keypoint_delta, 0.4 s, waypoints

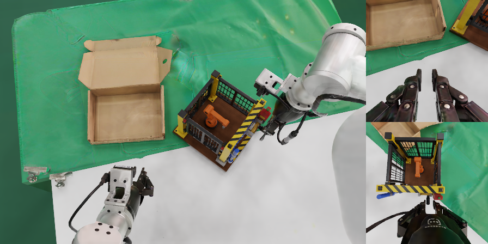R 252 863 285, -4 100 1, 61 2 79, 27. L -124 864 152, 6 82 57, 99 0 -11, 17. Camera 988, 0 94 33, 100 0 0

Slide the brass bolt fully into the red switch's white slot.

R500449497496499495501500503 L500500500495500500504500499
